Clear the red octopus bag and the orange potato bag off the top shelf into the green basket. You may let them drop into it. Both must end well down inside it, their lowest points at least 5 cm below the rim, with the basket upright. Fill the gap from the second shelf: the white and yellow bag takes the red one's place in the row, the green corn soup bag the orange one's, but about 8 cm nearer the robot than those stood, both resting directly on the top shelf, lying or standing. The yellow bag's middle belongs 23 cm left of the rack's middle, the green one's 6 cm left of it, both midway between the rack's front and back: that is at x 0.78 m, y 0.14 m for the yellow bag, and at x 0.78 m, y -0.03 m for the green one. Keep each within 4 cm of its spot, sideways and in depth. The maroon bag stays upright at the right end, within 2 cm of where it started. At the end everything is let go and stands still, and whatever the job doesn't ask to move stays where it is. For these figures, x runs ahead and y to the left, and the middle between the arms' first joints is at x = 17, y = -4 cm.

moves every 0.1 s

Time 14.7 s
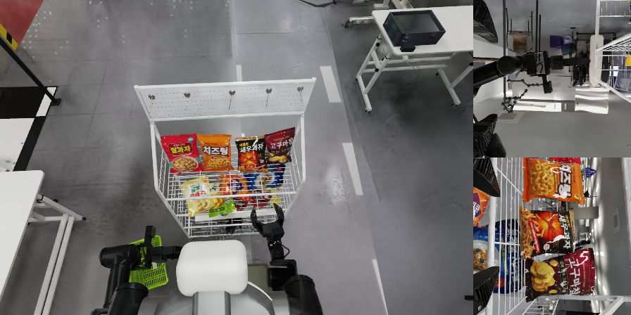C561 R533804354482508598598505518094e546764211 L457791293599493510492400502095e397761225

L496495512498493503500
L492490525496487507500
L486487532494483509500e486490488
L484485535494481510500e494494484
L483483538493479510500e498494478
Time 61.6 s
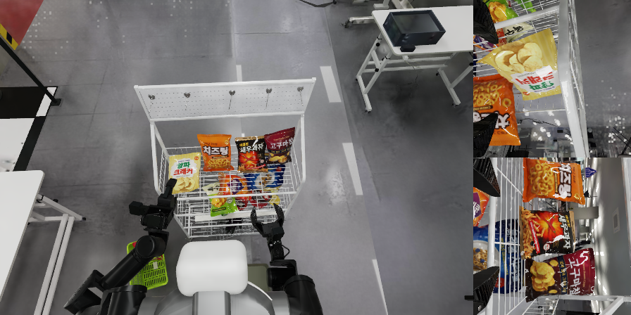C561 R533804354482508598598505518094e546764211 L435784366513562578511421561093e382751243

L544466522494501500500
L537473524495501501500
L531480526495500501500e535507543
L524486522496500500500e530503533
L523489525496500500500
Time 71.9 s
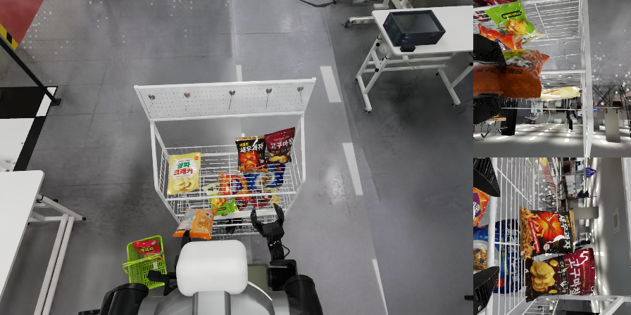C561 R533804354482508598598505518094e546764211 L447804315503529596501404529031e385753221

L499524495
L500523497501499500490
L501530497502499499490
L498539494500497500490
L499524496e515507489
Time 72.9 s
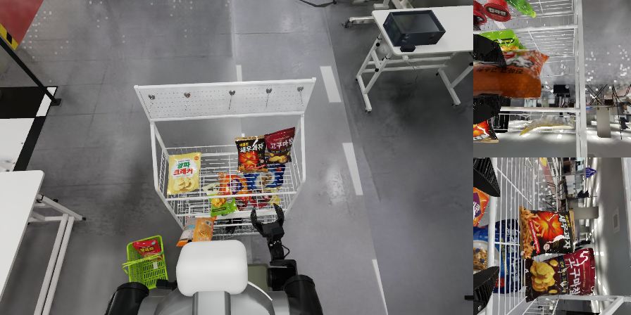C561 R533804354482508598598505518094e546764211 L446831312498526597500403526031e399760216

L500524519503498499490
L500519515
L500507522
L502504531501500501490
L501502539
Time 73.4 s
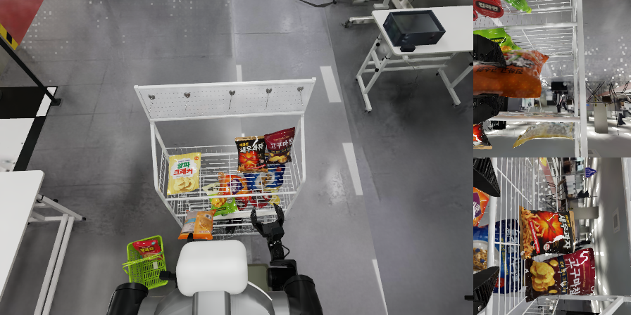C561 R533804354482508598598505518094e546764211 L445838324497523597501403523031e405764223

L502502539e512507517
L502501538e512506516
L501500537
L502499525
L503498525
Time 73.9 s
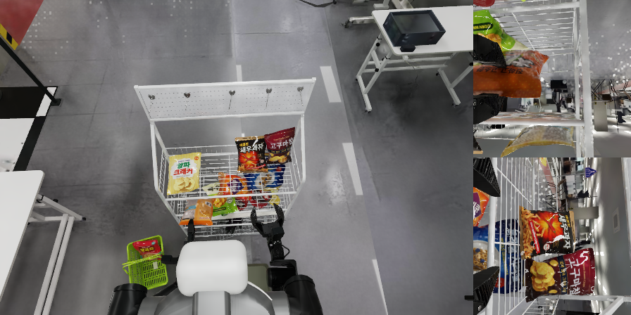C561 R533804354482508598598505518094e546764211 L444839340496523597501403523031e409766232

L505501530498501500490
L505498539
L504497526
L504499524499500499490
L504501530497500500490
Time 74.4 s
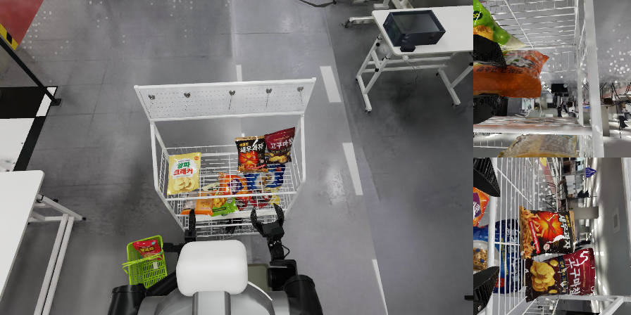C561 R533804354482508598598505518094e546764211 L444839354497526597502403526031e411767240

L505497539498500500490
L506497525
L506499523498500499490e510500513
L506503529496500499490
L504498532498500500490
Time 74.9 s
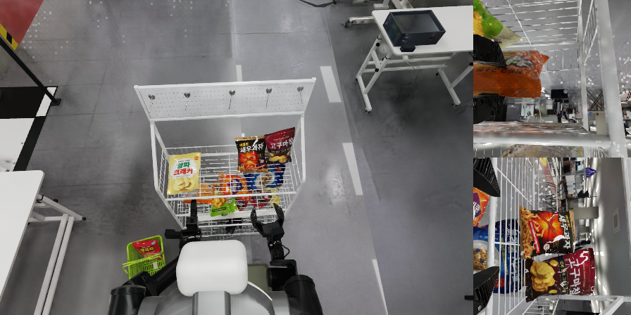C561 R533804354482508598598505518094e546764211 L446839369497530595501405530031e415767250

L505501531496500500490
L506508530493500499490
L508511525493500499490
L506515519492500500490
L506517508492501500490
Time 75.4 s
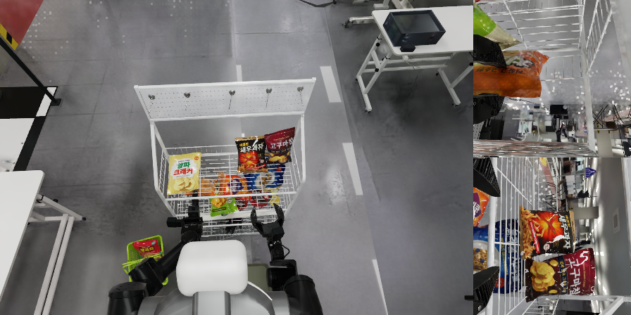C561 R533804354482508598598505518094e546764211 L446846380496542591501409542030e420765261

L504514502494500499490
L503511492495500499490
L504507485497501500490
L502503480
L500504477498500500490
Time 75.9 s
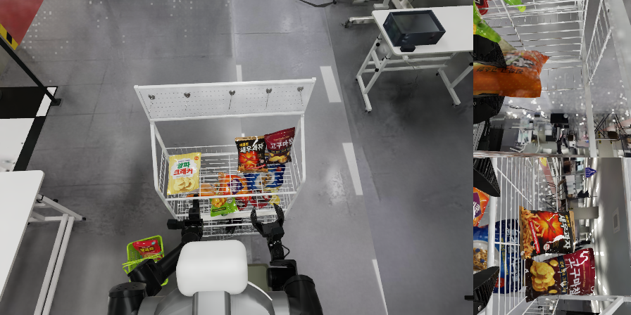C561 R533804354482508598598505518094e546764211 L447849375497547588500412547030e419765259

L501503478
L502502480
L501502485
L501503487
L501502489
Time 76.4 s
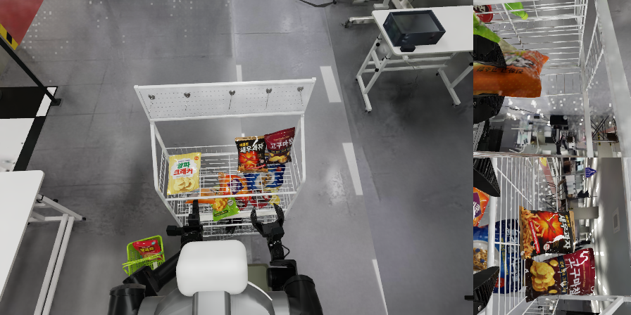C561 R533804354482508598598505518094e546764211 L447849367497548588500412548030e416766253

L501502490e493499498
L501501491e493499499
L502501493
L502500493
L501501492
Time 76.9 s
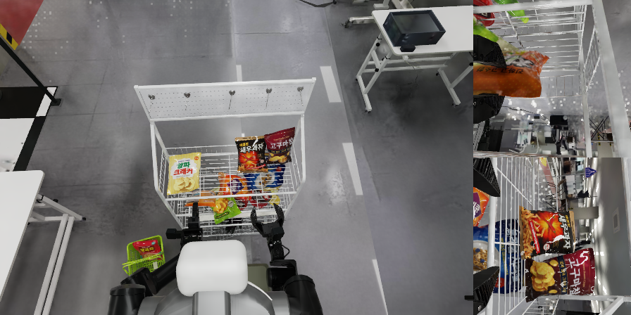C561 R533804354482508598598505518094e546764211 L447849364497548588500412548030e414766252

L501502494
L501502497
L502501498
L502501498
L502501499
L502501499
L502501499
L502501499
L502501499
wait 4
L499486499
L496472498503501500490
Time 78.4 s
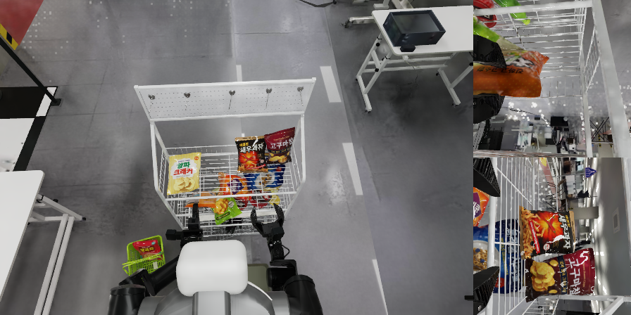C561 R533804354482508598598505518094e546764211 L448846362497548588500412548030e411766250

L493470489505502500490
L491477478504502500490
L494483469503503500490
L495486466502503500490
L495492470501503501490
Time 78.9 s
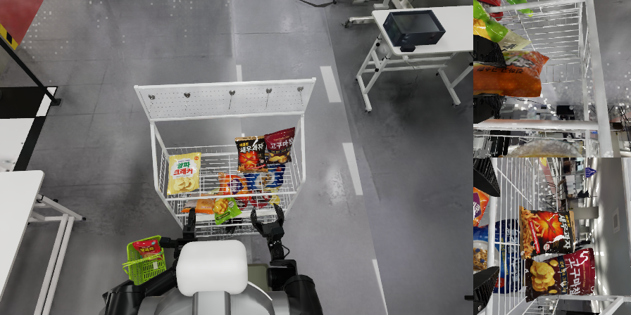C561 R533804354482508598598505518094e546764211 L446835350502542591502409542030e400763240

L507493475501505500490
L518492476501507499490e493497482
L516494482501505499490e497499486
L518499488499504499490
L527496493500506499490
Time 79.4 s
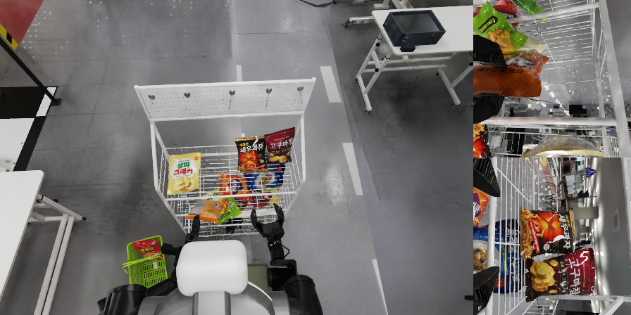C561 R533804354482508598598505518094e546764211 L455833341511541590505409541030e398762234

L536495493500507498490
L524496496500504498490
L524496497499504498490
L530497496499506499490
L539495495500507498490
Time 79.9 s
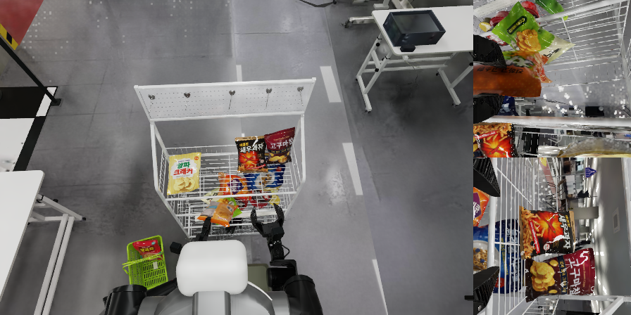C561 R533804354482508598598505518094e546764211 L470832339521542588507409542030e401764236

L524497497500504499490e510504498
L523498499499503500490e513505498
L528500498498503501490
L537498498499504500490
L524498500
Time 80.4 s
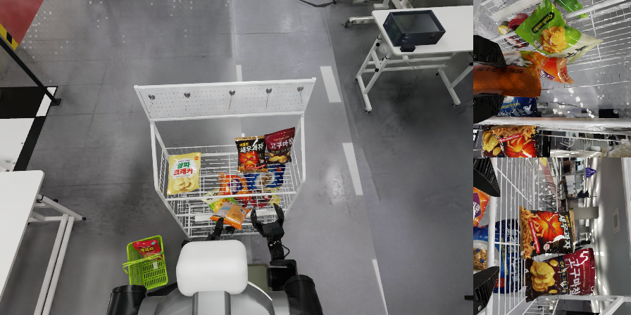C561 R533804354482508598598505518094e546764211 L485831337528544586510410543030e408766237

L523498500500502500490
L528500500499503501490
L538497499499505500490
L524497501
L523502501499502500490
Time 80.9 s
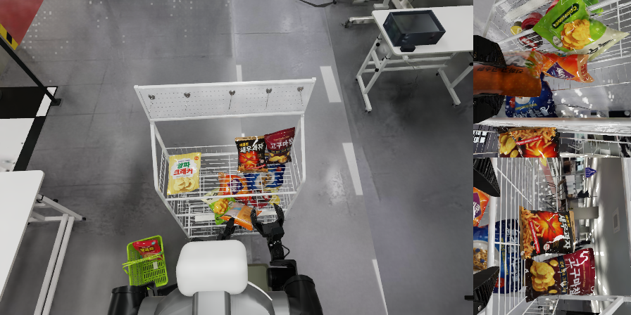C561 R533804354482508598598505518094e546764211 L499832337532546583513411544030e416768241

L528509501498503501490
L526505501
L515514504
L510526506498500501490
L506530507
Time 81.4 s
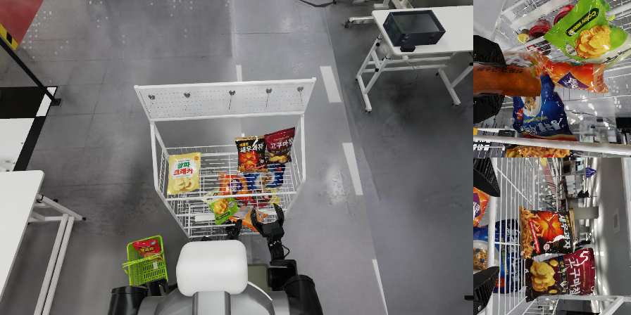C561 R533804354482508598598505518094e546764211 L508841338534549581516413546029e425769244

L503525510
L492520509499498500490
L485513509
L479506508500497500490
L472504506500496501490
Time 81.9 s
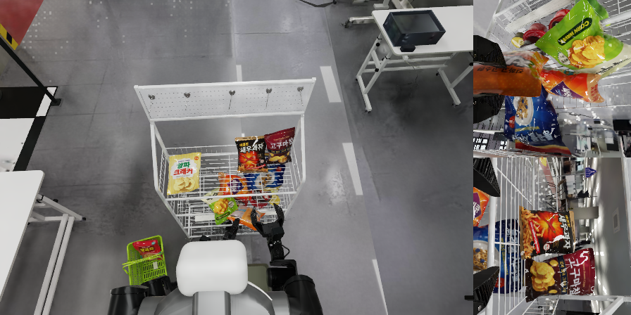C561 R533804354482508598598505518094e546764211 L503849341532549581514413547029e428769246

L470502500500494501490
L468502496499493500490
L468503492499494500490
L465503492500494500490
L465503491499496500490
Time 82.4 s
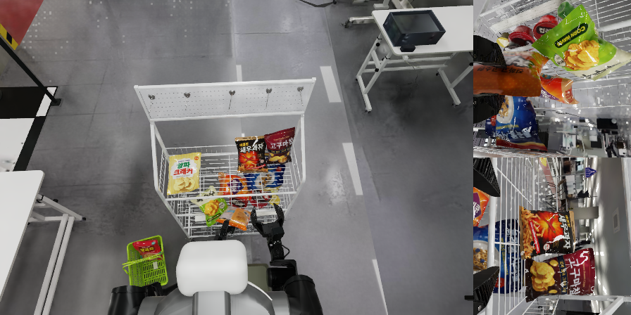C561 R533804354482508598598505518094e546764211 L489848338525549584510413548029e421769240

L465503492499497501490
L465503493
L469503493
L477502495499498500490
L481502496
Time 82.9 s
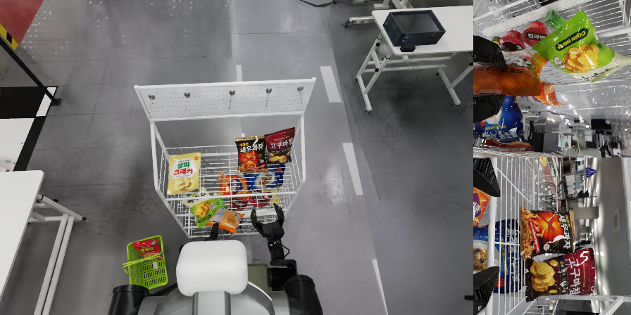C561 R533804354482508598598505518094e546764211 L477849335522549584509413548029e411767236

L483502496
L483502496
L486502497
L489502497
L491502498
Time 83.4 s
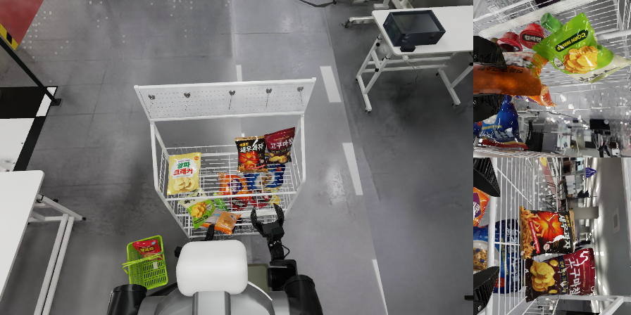C561 R533804354482508598598505518094e546764211 L471849333522549584509413548029e407766234

L491502498
L490501498
L489502498499498500490
L492502499
L495502499
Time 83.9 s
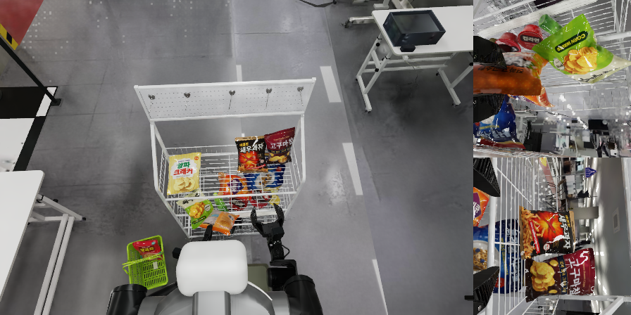C561 R533804354482508598598505518094e546764211 L469849333522549584508413549028e406765233

L495502499
L495501500
L496501500
L497501500
L497501500
L497501500
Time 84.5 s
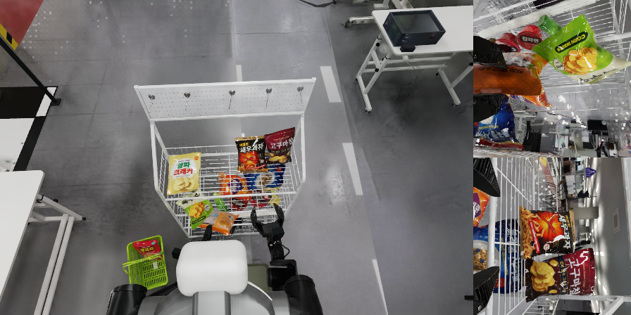C561 R533804354482508598598505518094e546764211 L468849332521549584508413549028e405765233

L498501500
hold
hold
hold
L505490497502500501490
L511478495504499501490
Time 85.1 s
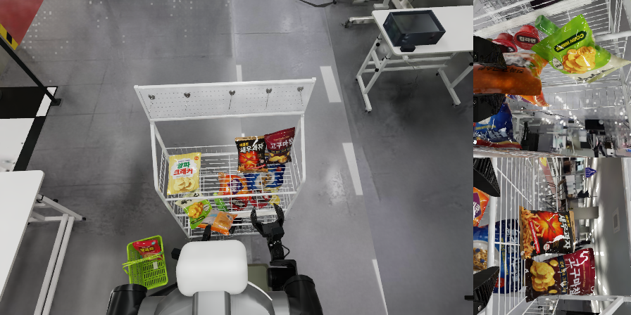C561 R533804354482508598598505518094e546764211 L468847332519549585509413548028e405765232

L514471487506499500490
L510470482507498500490
L495477478506497500490
L485482477505497500490
L485490484503498501490
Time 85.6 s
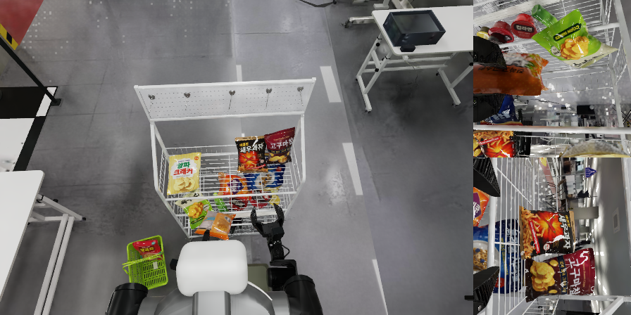C561 R533804354482508598598505518094e546764211 L466836323513542590508409541028e403763224

L481496490503498500490
L473496492504498499490
L468500490502497500490e486490482
L469501490501497500490e488490483
L469501490502497499490
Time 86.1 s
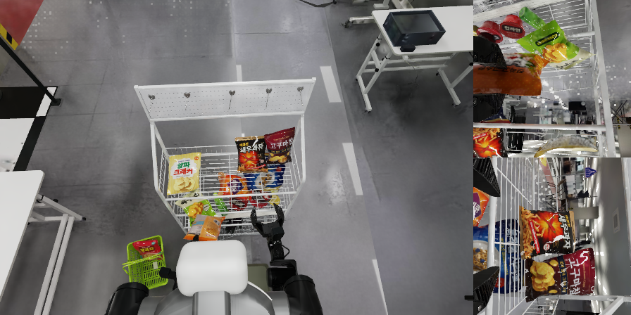C561 R533804354482508598598505518094e546764211 L451836317509538592505408538028e398759217

L466502491502497499490
L467502491502498499490
L466501491502498500490
L466501491502497500490
L467502492500497499490
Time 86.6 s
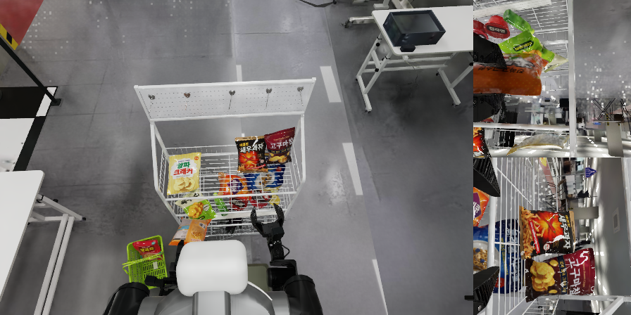C561 R533804354482508598598505518094e546764211 L433838311504537593502407537028e390753212

L466502492498497499490
L466500493498497500490e488486489
L468499493495496500490e486484489
L466500492492496500490
L468498494492497500490
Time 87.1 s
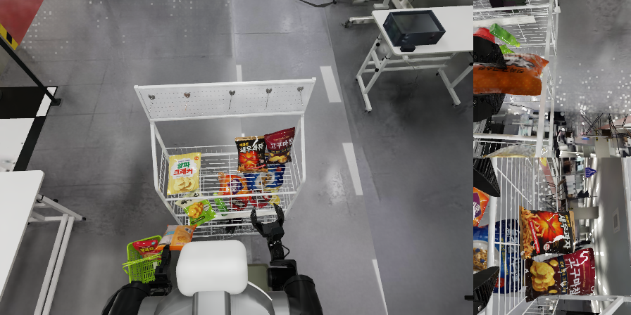C561 R533804354482508598598505518094e546764211 L416840306497547588498412547028e382745209

L467499494491496500490
L467499494489496499490
L468498495490496500490
L467498496491497500490e483479502
L468501494490497499490
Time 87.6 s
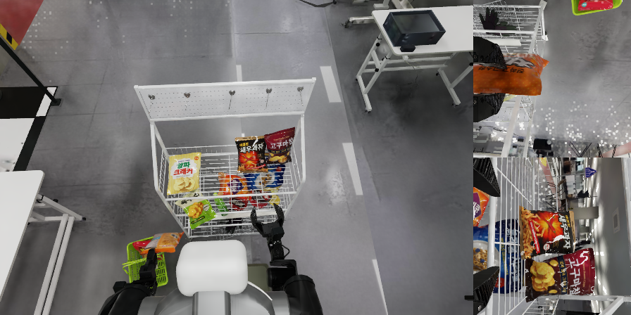C561 R533804354482508598598505518094e546764211 L398841301492564576492423564028e372735210

L468501495490496500490
L471506495490497500490
L471511494490498499490
L472512495491499499490
L473516495491499499490
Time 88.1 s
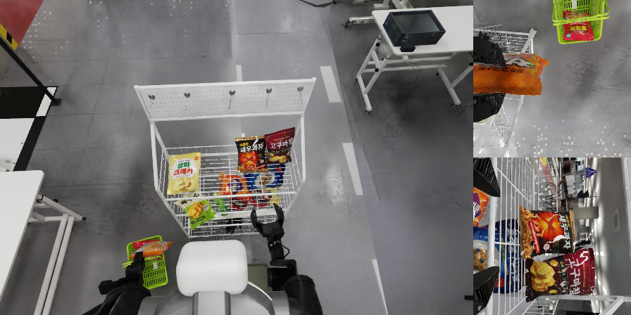C561 R533804354482508598598505518094e546764211 L383847296490578561487438577028e366727214

L475520494491499499490e501501499
L474522495491499499490e504506497
L474522494491498499490
L474522494491498499490
L476521497491499498490
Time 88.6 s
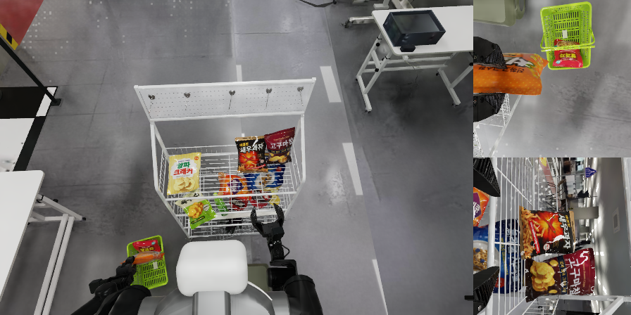C561 R533804354482508598598505518094e546764211 L370860291492589545482454587027e366729216

L475522495490499498490e507513503
L473522496491499499490e509517502
L474523496492498499490
L475523496491498499490
L476523497491498498490
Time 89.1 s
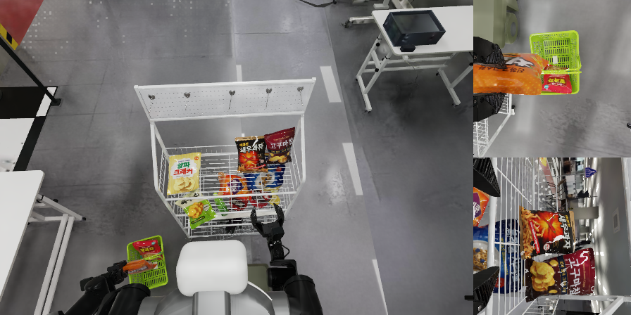C561 R533804354482508598598505518094e546764211 L357872285494596526479473594027e370736221

L479522498492499498490
L487513501495499499490e511516509
L491511501496500499490e511515508
L490513500496499499490
L488512500496499500490
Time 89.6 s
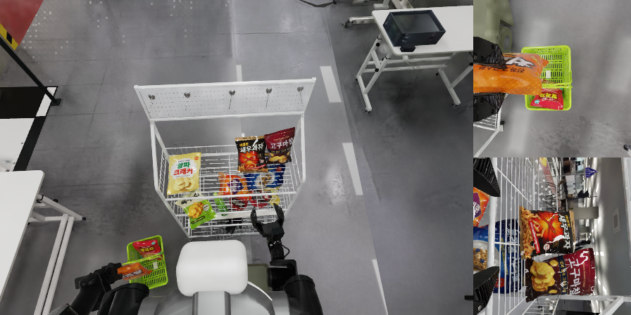C561 R533804354482508598598505518094e546764211 L348880282495599515476484596027e374743227

L493510501497500499490
L495508501497500499490
L496506501
L500504503
L500504501499501499490
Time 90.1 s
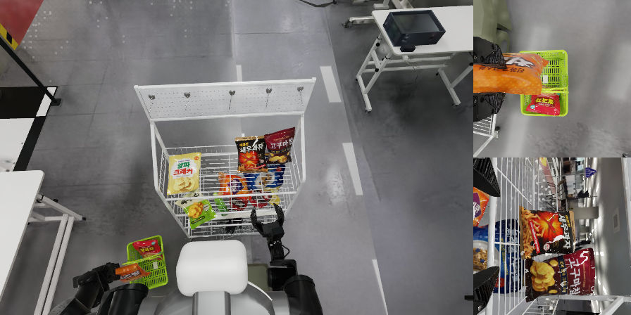C561 R533804354482508598598505518094e546764211 L345883281497599511475489596027e376747233

L499505501498501499490
L497505502
L499505502499500499490
L500505501
L501503502
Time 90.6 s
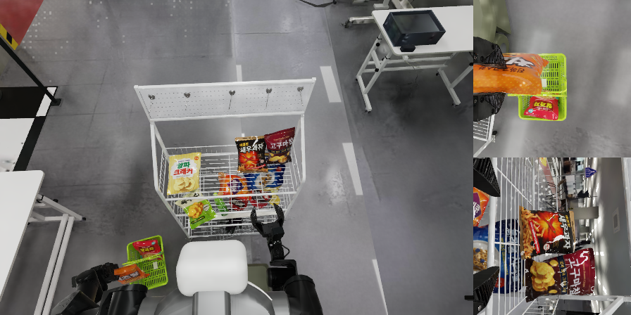C561 R533804354482508598598505518094e546764211 L343885280497600508475492596027e379749238

L503501503
L503501503
L503501502
L503501502
L503501502
L503501502
L503501502
L503501501
L503501501
L502501501
L502501501
L502500501
L502500502
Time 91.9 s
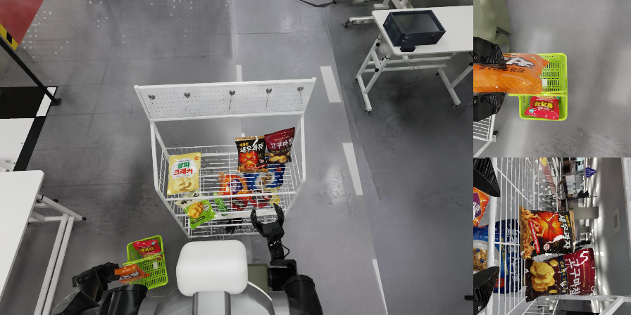C561 R533804354482508598598505518094e546764211 L343885281498600508475491596027e379749238

hold
hold
hold
L500499501499500500540
L500498501499500500540
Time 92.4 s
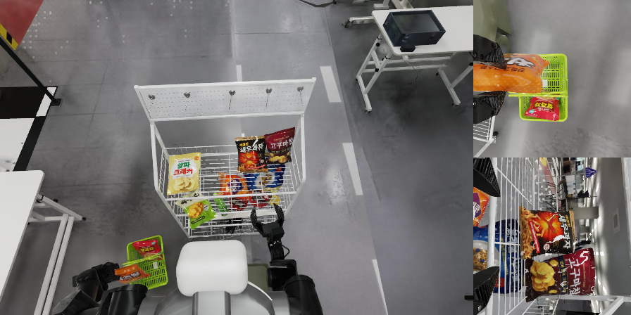C561 R533804354482508598598505518094e546764211 L344885281498600507475492597039e379749238

L500498501500501501540
L500498500500500500540
L500499499500500500533
L500499500500500500523
L499500500500500500512
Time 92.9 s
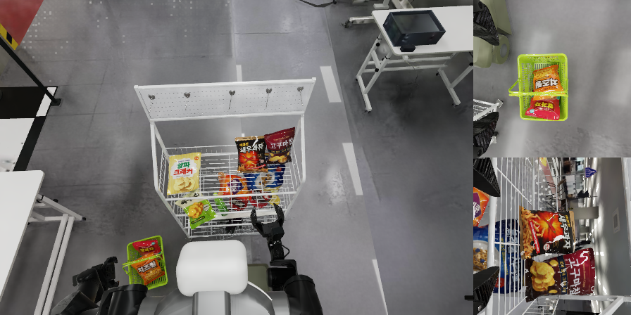C561 R533804354482508598598505518094e546764211 L344884281498600507475492597092e378749237

hold
hold
L502500500
L502500500
hold
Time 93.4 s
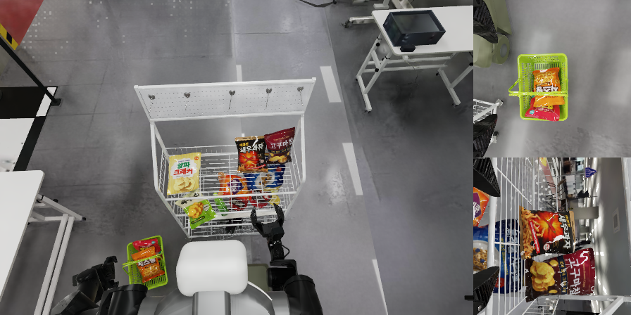C561 R533804354482508598598505518094e546764211 L344884281498600507475492597095e378748237

hold
L513496504504502500500
L527491509507505500500
L535490507508506500500
L521494502505504500500
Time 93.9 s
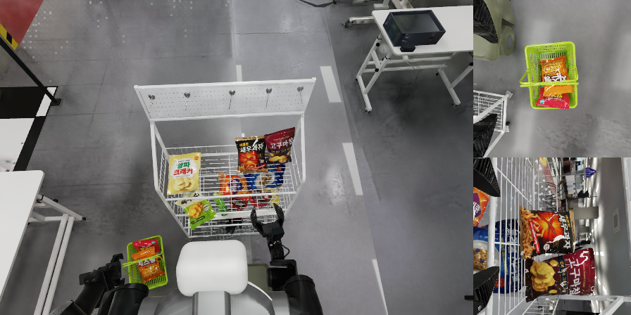C561 R533804354482508598598505518094e546764211 L353881285497599517481483597095e375745229

L522494502504504499500
L526490509507505500500
L534490510508506500500
L520495502504503500500
L520494504505503500500
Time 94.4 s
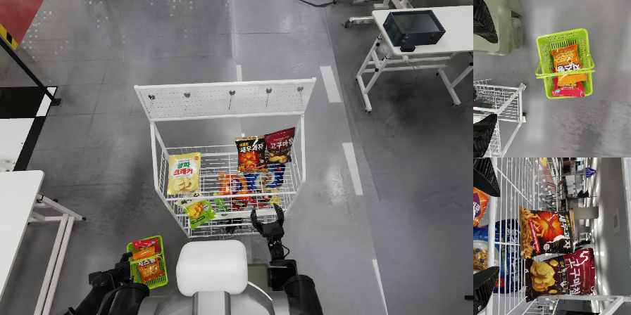C561 R533804354482508598598505518094e546764211 L365877289499596527488473595095e374743222

L525490510507505501500
L536490510508506499500
L521494505505503500500e504502489
L521495503504503500500e505503489
L528492508507504500500
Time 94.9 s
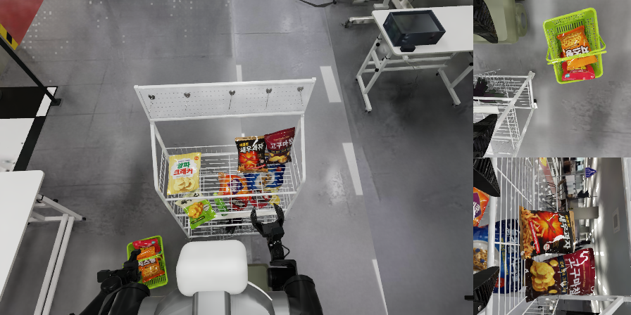C561 R533804354482508598598505518094e546764211 L378873295500592539496461592095e375742218

L536490510508506499500
L523495503504504499500
L522495504505503500500
L528492508507504500500
L540491508508506499500
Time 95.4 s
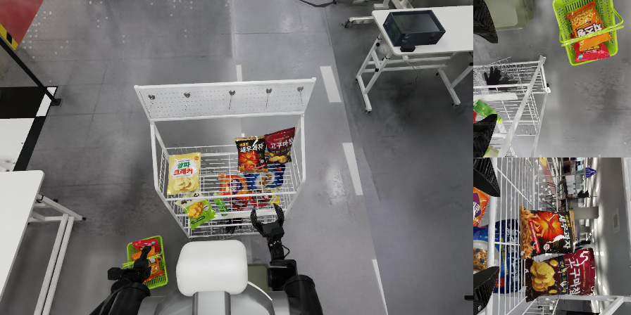C561 R533804354482508598598505518094e546764211 L391868300503587550503450587095e378744215

L522495504505504500500
L524496505504503499500
L529494511506504500500
L537494513507505499500
L534498516507503499500e518516498
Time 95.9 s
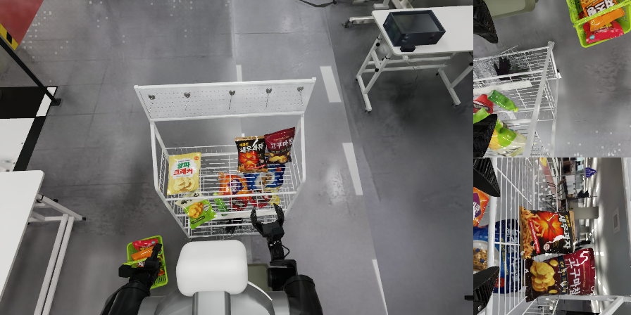C561 R533804354482508598598505518094e546764211 L405866305507581558510442581095e382747214

L532503519506502499500e523520501
L530505519505501499500
L527507522504500499500
L527511524504499499500
L527512526504499499500
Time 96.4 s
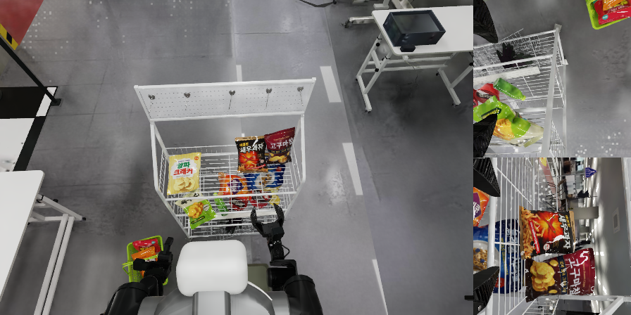C561 R533804354482508598598505518094e546764211 L418870316507576564510435576095e393757218

L518507515
L517507516502500500500
L521512520503499500500
L529512526504499499500
L519507516
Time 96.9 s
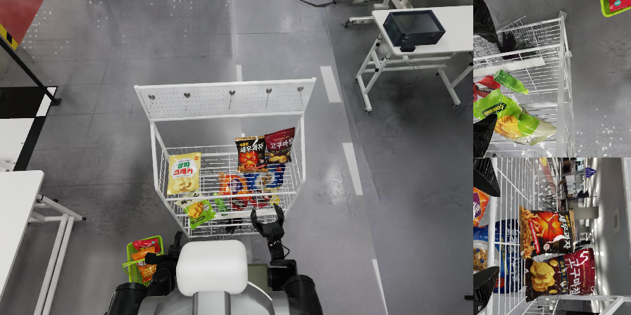C561 R533804354482508598598505518094e546764211 L428875325507573568508432573095e403764226

L517507516502500499500
L521512520502500499500
L527510524503500499500
L520505518
L515506513502500499500
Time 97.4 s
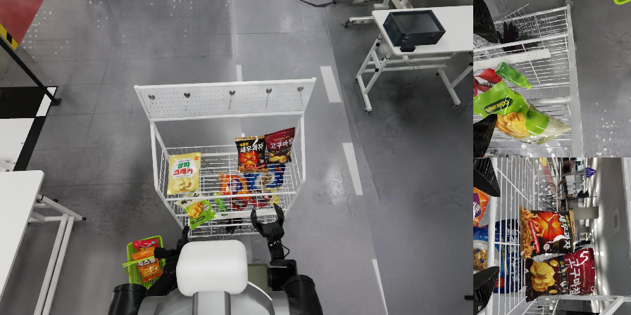C561 R533804354482508598598505518094e546764211 L435880333507571570507429570095e413767235

L514506512
L515505512
L513503511501500500500
L510503508
L509503506501500500500
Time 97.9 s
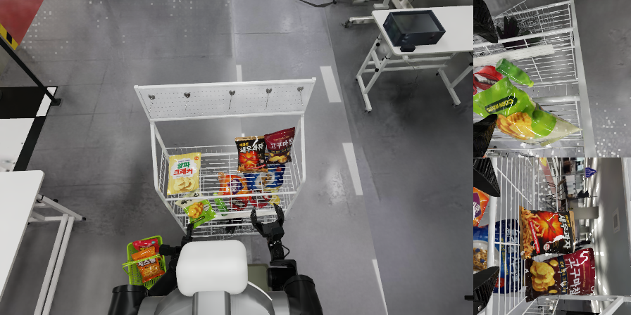C561 R533804354482508598598505518094e546764211 L440882338506570571507429570095e419769241

L505501505
L506501504
L506502505501500499500
L508502505
L508502505
